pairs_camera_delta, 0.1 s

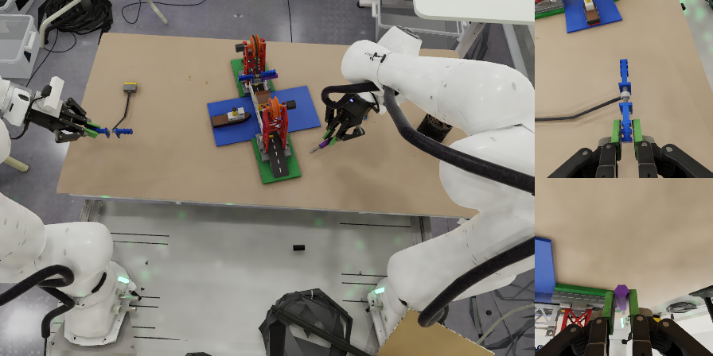R 177 -110 1160, -42 64 64, 59 73 -34, 15. L -474 -130 1134, 75 29 59, -1 90 -44, 12. Camera 1051, 2 -44 -90

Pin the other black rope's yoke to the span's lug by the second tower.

R: position x=-12 y=-12 z=+2 rotation rx=-0.2 ry=+1.8 rz=+3.5 grip=-15 | L: position x=+0 y=-17 z=-13 rotation rx=-0.4 ry=+0.0 rz=+0.3 grip=-12
